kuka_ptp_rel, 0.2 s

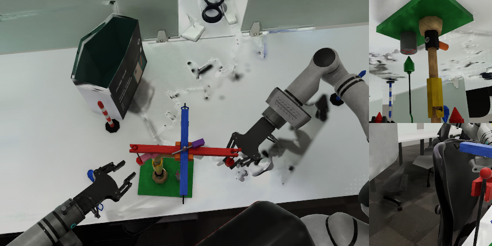R joints 17 85 -97 -57 113 99 -115, 236 -170 191, -12 89 -45, 99 16 5, 20. L joints -23 -94 105 58 -125 -71 -75, 357 64 210, 17 -94 -30, 98 16 6, 34. Camera 124 49 1017, 30 -20 -93, -57 -82 0

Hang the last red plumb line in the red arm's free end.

R: PTP_REL {A1 0.68, A2 0.36, A3 -0.11, A4 0.02, A5 -0.12, A6 -0.42, A7 0.56}
R: GRIP(0.0)
L: GRIP(34.7)
